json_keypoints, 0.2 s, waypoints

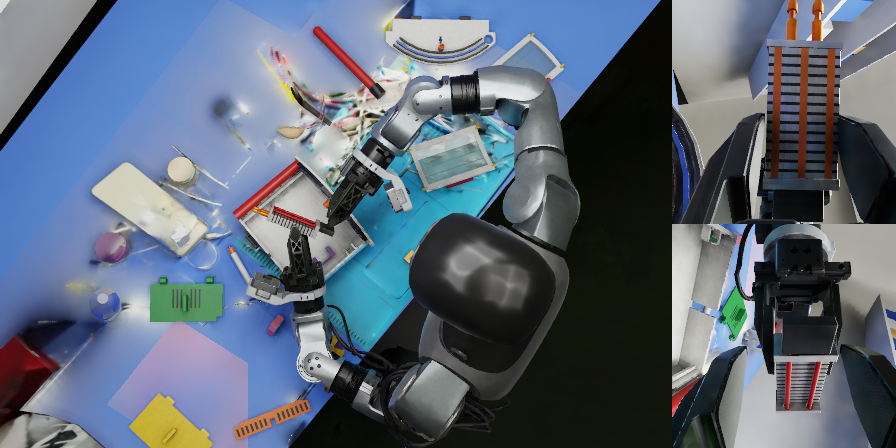R 246 -12 157, 9 94 -33, -24 34 91, 50. L 281 35 158, 61 -67 42, -25 34 91, 38. Camera 130 154 1206, 10 -15 -98, -84 -55 0
{"right": {"points": [235.8, -124.6, 196.5, 254.6, -23.4, 125.4, 237.8, 0.2, 189.4]}, "left": {"points": [207.2, 114.9, 107.5, 273.5, 44.6, 184.3, 288.1, 24.9, 131.9]}}

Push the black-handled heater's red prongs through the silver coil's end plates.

{"right": {"points": [231.4, -147.3, 204.1, 249.2, -45.1, 134.2, 232.1, -22.3, 198.8]}, "left": {"points": [208.0, 117.1, 107.0, 281.1, 40.6, 164.4, 286.0, 34.1, 146.1]}}
